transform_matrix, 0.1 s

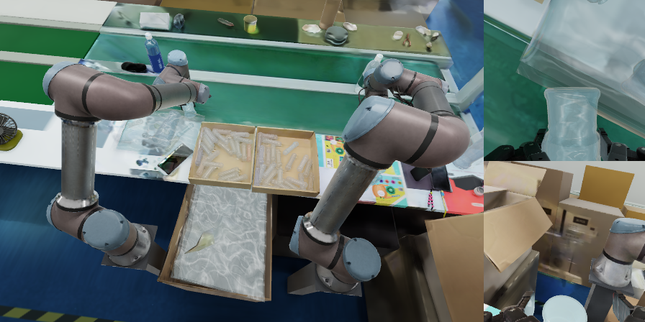R 373 -508 218, -88 -16 -45, -26 95 17, 87. L 704 320 11, 7 4 -100, -45 89 0, 60. Camera -171 -30 1003, 51 3 -86, 11 -99 2
right matrix: -0.406 -0.260 -0.876 0.373 -0.265 0.951 -0.159 -0.508 0.875 0.167 -0.455 0.218; gripper: 0.087
left matrix: -0.892 -0.446 0.069 0.704 -0.445 0.895 0.036 0.320 -0.078 0.001 -0.997 0.011; gripper: 0.060

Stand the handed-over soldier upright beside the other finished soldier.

left matrix: -0.892 -0.446 0.070 0.704 -0.445 0.895 0.035 0.320 -0.078 0.001 -0.997 0.011; gripper: 0.021
